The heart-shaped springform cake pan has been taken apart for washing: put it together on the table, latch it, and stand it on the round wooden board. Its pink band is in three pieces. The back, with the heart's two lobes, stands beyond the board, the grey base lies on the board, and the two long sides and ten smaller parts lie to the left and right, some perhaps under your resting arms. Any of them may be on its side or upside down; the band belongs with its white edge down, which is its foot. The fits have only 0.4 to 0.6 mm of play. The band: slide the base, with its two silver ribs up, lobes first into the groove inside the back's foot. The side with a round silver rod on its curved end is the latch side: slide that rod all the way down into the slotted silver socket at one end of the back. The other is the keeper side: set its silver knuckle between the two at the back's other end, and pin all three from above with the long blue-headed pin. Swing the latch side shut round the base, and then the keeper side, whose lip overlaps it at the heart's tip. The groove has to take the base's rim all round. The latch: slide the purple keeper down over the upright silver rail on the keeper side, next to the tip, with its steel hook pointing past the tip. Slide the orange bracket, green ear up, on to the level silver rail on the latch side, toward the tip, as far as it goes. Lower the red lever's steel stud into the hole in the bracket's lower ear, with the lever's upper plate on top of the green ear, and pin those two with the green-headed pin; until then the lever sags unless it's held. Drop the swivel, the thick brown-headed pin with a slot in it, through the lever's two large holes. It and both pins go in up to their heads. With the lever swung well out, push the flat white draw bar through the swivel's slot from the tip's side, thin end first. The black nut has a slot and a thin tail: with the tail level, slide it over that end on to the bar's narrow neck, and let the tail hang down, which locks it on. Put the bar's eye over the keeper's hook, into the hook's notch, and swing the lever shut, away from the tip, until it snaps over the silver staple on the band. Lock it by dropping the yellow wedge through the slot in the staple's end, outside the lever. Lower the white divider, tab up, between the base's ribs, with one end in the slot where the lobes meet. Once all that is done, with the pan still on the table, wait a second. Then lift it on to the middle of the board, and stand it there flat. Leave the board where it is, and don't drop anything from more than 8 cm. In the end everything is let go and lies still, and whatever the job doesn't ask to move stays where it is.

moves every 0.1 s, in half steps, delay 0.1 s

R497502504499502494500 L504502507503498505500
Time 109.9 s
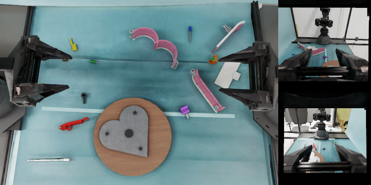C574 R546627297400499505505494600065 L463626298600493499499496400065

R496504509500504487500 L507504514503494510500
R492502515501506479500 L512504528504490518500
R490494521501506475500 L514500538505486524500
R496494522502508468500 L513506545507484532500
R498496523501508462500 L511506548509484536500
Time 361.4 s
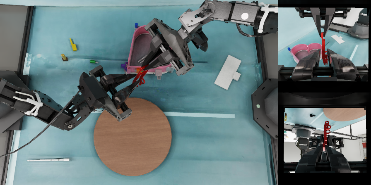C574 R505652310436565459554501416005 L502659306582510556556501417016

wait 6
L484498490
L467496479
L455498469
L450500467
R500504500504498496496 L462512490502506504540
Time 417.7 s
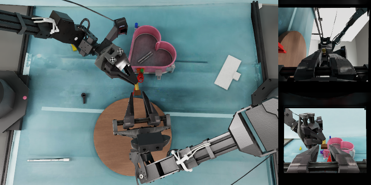C574 R501662296488493599599507513017 L501662304579510439507401493010

R500502500500500500484
R499500498500500500484
R498500501500500500484
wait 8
L500500500500500500514
L500500500500500500509
L500502500500500500506
hold
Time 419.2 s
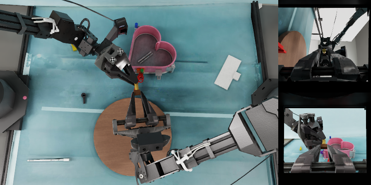C574 R501662297488493599599507513017 L502662304579510440507401493019

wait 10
L484498513
L467496523
L456494538
L453490544
R520494499 L470496530504494503540
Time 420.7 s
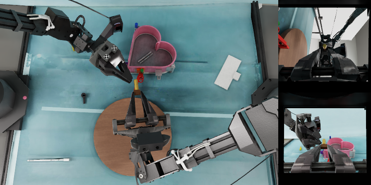C574 R501662297488493599599507513017 L496661307578510439507401492019

R540484500 L487502513508492507540
R564472499 L496508502513488512532
R575458494 L501512497517486516513
R569460495 L502512495516488514500
R572462496 L502512495518486513500
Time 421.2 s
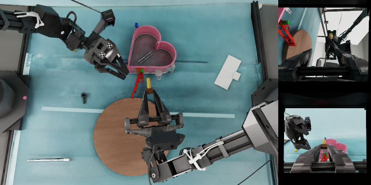C574 R511659297489493599599506512017 L494663309582520446514402484064

R577462497 L501514497519484515500
R578462499 L501514497520484517500
R580464498 L503518496522484518500
R582464499 L503520496524482517500
R572470500 L503518496521484516500
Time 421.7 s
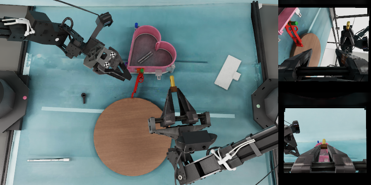C574 R526652296489493599599507512017 L495666308583538460527408470064

R564476499 L503520496524482517500
R561480501 L504524498530480519500
R543486501 L504526498533478521500
R522494500 L503528496533476521500
R512500501 L503528496535476521500
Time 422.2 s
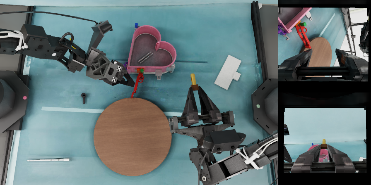C574 R537647296488494599599508512017 L496671307581556481544422456064

R507502501 L504526498537476520500
R507500501 L506522499536476518500
R507500501 L509518500538478517500
R506500499 L512518501538478514500
L512518501540476513500
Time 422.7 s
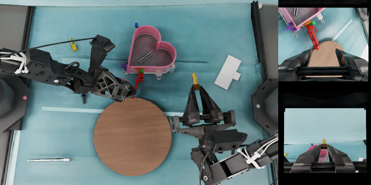C574 R538647296488493599599507512017 L496679305571569514564446445064

L512516501542478513500
L512514501541478511500
L512514501540476509500
L512512501541476506500
R496504504493500499490 L512510501543478505500
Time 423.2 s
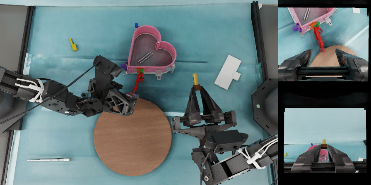C574 R538647296488493599599507512017 L497684304560568542576468443064

R490508507487500500490 L512508501543478505500
R483516515477502498490 L513506498543478501500
R476520519468504498490 L511506499543476501500
R468524525461506497490 L510504497542476499500
R463526525454504498490 L510502497543476496500
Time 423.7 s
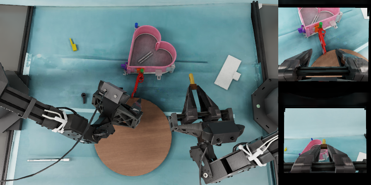C574 R536651298489511599599507510017 L498689303546551573587492451064

R461528524452504497490 L510500497539478494500
R460526522452504497490 L508498498537480493500
R460526522453504499490 L506494499530484492500
R458524523453504499490 L505492497522488491500
R458524523451504500490 L507488496513492491500
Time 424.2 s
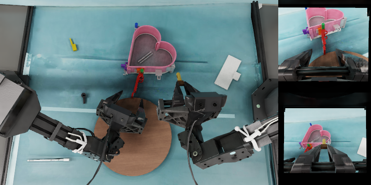C574 R529658303493545589600506505017 L498691303535532588593503462064

R458522523451504500490 L506486499507496492500
R457522521452504502490 L506486499504498494500
R457520521452504502490 L506486499503500492500
R454520521452504502490 L506486499504500494500
R455518522452504502490 L505486502504500494500
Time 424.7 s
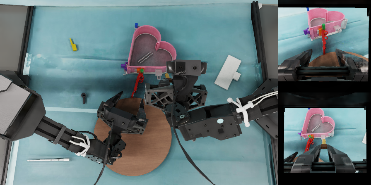C574 R522664307496571570600505500017 L499691303534530589593503464064

R455522522453504501490 L506490499
R453526523453504501490 L504492500
R453532521453504499490 L502494499
R453532521453504499490
R453530523453504501490
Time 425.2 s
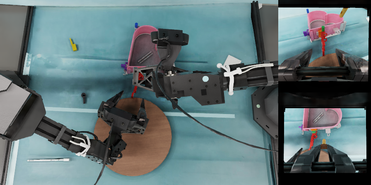C574 R515669311500593538600502496017 L499690303534528590593501464064

R453530523453506501490
R455526522458506501490
R458522519462504501490
R469514513479502502490
R476508510487500504490
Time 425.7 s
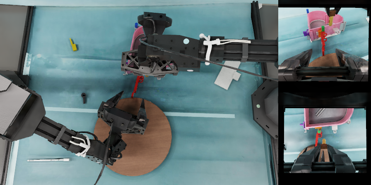C574 R509673315502599512600499493017 L499690302535528590593501464064

R478506504490500503490
R479506506490500503490
R479506513490500503490
R481512512493500504490
R485516510
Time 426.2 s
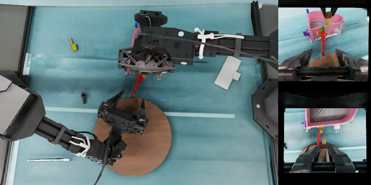C574 R507674315502600505600498493017 L499690302535528590593501464064

R487514509
R487516506
R490522507
R492526506
R495522507
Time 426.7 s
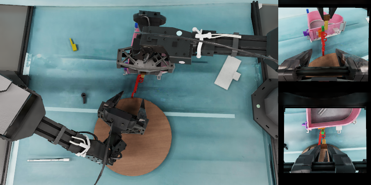C574 R506676316501600504600499493017 L499690302535528590593501464064

R495516507
R495512507
R495510507
R495510507
R495510507
R496508504
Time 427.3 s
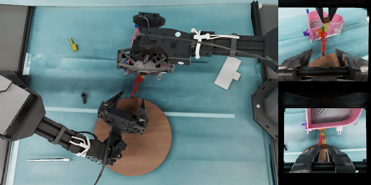C574 R506678316501600504600499493017 L499690302535528590593501464064

R497504504
R496500500
hold
hold
R498496501
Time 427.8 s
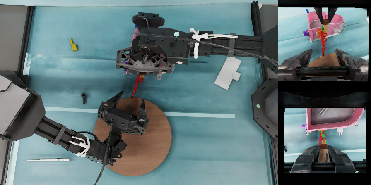C574 R505679317501600503600499493017 L499690302535528590593501464064

R498496501
R498500501
R498504501
R498508501
R497510499499500503490
R499510498
R504508498
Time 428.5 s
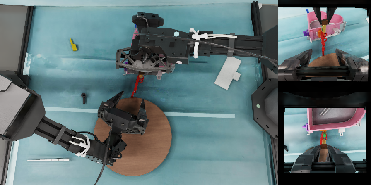C574 R504679317499600503600501493017 L499690302535528590593501464064

R508510498
R508510498
R508512498
R506514499
R504512498
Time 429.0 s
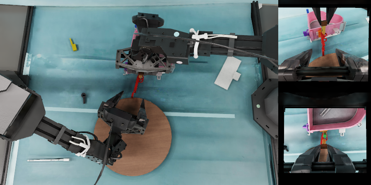C574 R504680317499600503600501493017 L499690302535528590593501464064

R505512497
R505510497
R505508497
R504508500
R504508500
R505506497
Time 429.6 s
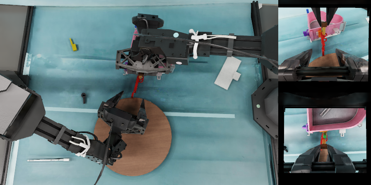C574 R504681317499600503600501493017 L499690302535528590593501464064

R504506500
R504504498
R504502498
R504504498
R505506497
R504504498
R504502500
R504504498
R504504498
R504504500
R504504498
R504500498
R502494499
R501490497
R499486498
R497486499
R493486499
R493486499
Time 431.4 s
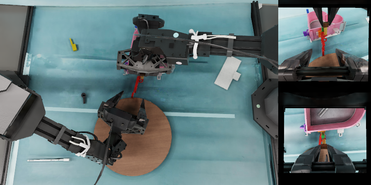C574 R506681317501600503600499493017 L499690302535528590593501464064

R494484496501498502490
R495484498
R493486499
R491490500
R491494500
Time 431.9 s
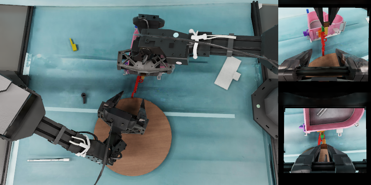C574 R506681316502600502600498493017 L499690302535528590593501464064

R491494500
R493494499
R493494499
R493494499
R493494499
R493494499
R494494501
R496494500
R497496499
hold
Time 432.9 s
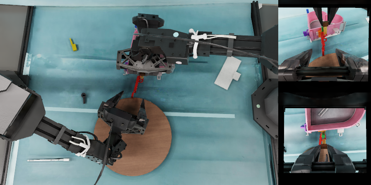C574 R505680317501600503600499493017 L499690302535528590593501464064

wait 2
R502500499
R502502499
R501504497
R502506499
R504510498
R505512497
R505512497
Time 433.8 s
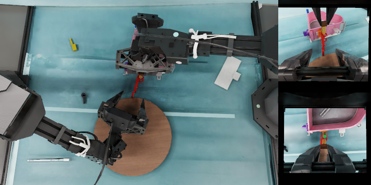C574 R504680317499600503600501494017 L499690302535528590593501464064

R510512497
R510512497
R510512497
R510512497
R507510496
R504506498
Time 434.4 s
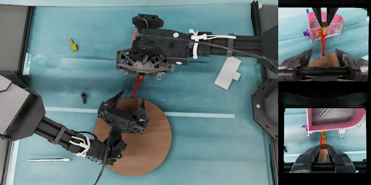C574 R505681317500600503600500494017 L499690302535528590593501464064

R504504498
hold
hold
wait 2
R499504498503500501490
R499506498504500503490
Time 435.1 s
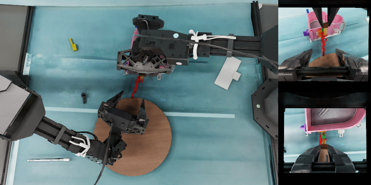C574 R505682317500600503600500494017 L499690302535528590593501464064

R498508501
R498508501
R499512503
R499518503
R499518503
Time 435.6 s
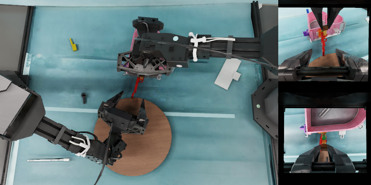C574 R505685317499600504600501495017 L499690302535528590593501464064

R499516503
R499516503
R501516502
R500514504
R500508504
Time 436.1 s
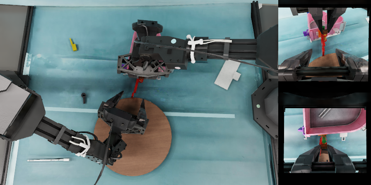C574 R505688317499600504600501495017 L499690302535528590593501464064

R501504502
hold
hold
L489486501496496500463
L478470500492492502463
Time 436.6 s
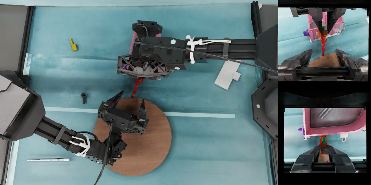C574 R505688317499600505600501495017 L499689302534528590594500465051

L455454500482488504477
L435446499476484505495
L421456495471480505500
L415470491470478506500
L438486493479486506500
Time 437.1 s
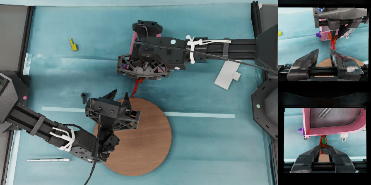C574 R505689317499600505600501494017 L488680303523543587597496476028

L436500494479486506500
L423512494473482509500
L443512493481488507500
L445524494481488507500
L436538496477484507500
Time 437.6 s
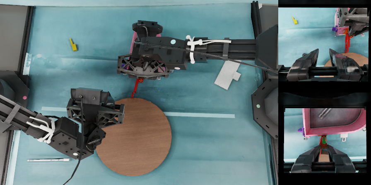C574 R505689317499600505600501494017 L475679302511558580599496490028

L442536496480486505500
L450540498483488506500
L457542499485490505500
L459542503487490504500
L464536504491490504500
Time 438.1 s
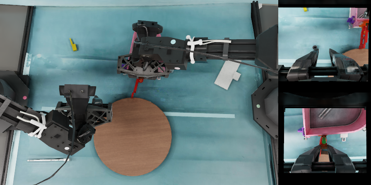C574 R505689317499600505600501494017 L465686300503570572600498498028

L470530504494492505500
L475528504496494504500
L479526504496494504500
L482524504497494504500
L482524504497496504500
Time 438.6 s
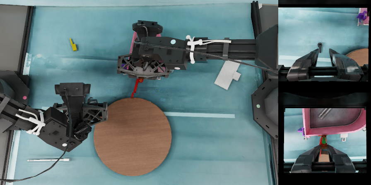C574 R505689317499600505600501494017 L461690300499574567600498503028

L480524505498496505500
L480524505498496505500
L483520506500496504500
L486516507501498506500
L487514506501498506500
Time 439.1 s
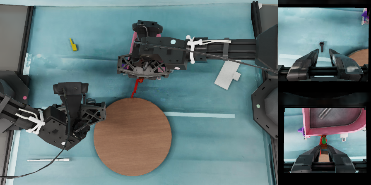C574 R505689317499600505600501494017 L460693300499575566600498505028

L488512508501498506500
L490512507
L490512507
L491510504
L493506504
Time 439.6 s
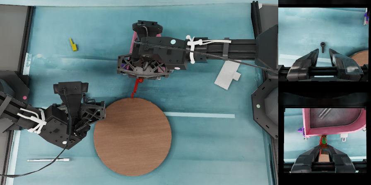C574 R505689317499600505600501494017 L459694300497575566600499506028

hold
hold
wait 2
L500500496504500500500
L501502493509498500500
L502500490513500500500
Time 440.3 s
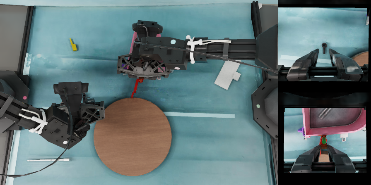C574 R505689317499600505600501494017 L458695301495574567600501506028

L508498485513502498500
L510496484507502496500
L510496488
L509494491
L509494491
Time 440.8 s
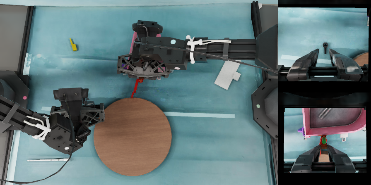C574 R505689317499600505600501494017 L457695300493570571600502507028

L509494491
L509494491
L507496492
L504498496
hold
hold
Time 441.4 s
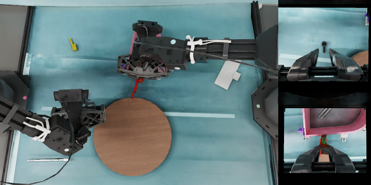C574 R505689317499600505600501494017 L458695299495570571600501507028

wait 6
L500508509
L499516516
L496518520
L492518524504498503500
L490518525
L490514521
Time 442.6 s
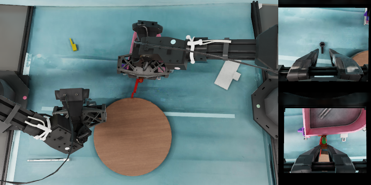C574 R505689317499600505600501494017 L459697301497570571600499505028

L489514519
L489514519
L489514519
L487514520
L489514519
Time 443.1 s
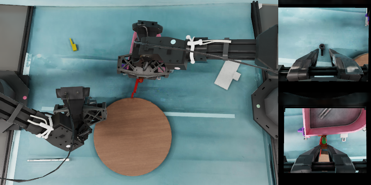C574 R505689317499600505600501494017 L460698302497570572600498505028

L489514519
L489512519
L489508514
L488506513
L487506511
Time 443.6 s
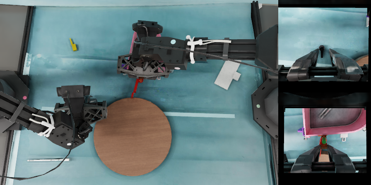C574 R505689317499600505600501494017 L459699304497570572600498505028

L487506511
L490506512
L493504508
L496504504
L496502502
hold
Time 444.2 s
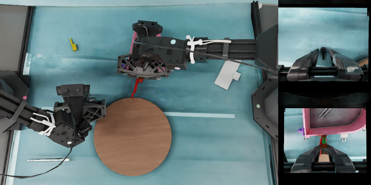C574 R505689317499600505600501494017 L458700305496569572600500506028

hold
hold
L500500500500500500472
L500500500500500500472
L502500499500500500486
L500500500500500500486
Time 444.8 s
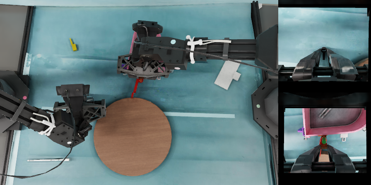C574 R505689317499600505600501494017 L458700305495569572600500506015

L500500500500500500486
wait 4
L500482500
L500466500
L500452500
L501446497
L502464490491500500490
L502484481484498499490
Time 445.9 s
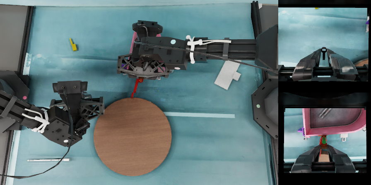C574 R505689317499600505600501494017 L457693305494569572600502507015

L500500469475494499490
L498506461469492500490
L502508450462490499490
L501508444457490499490
L505508439454490498490
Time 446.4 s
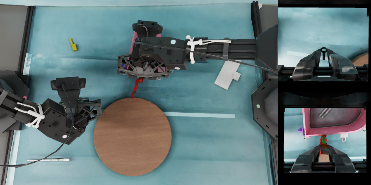C574 R505689317499600505600501494017 L454695297488584553599507512015

L508506436453490496490
L513504433454490494490
L515500432454490494490
L521496429453490492490
L524492428454490489490
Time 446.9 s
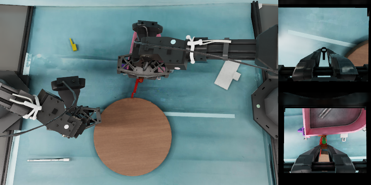C574 R505689317499600505600501494017 L454697284485596522598512516015

L533488428455488487490
L536484428454488485490
L542480432456488484490
L547476434457486481490
L551472436457484481490
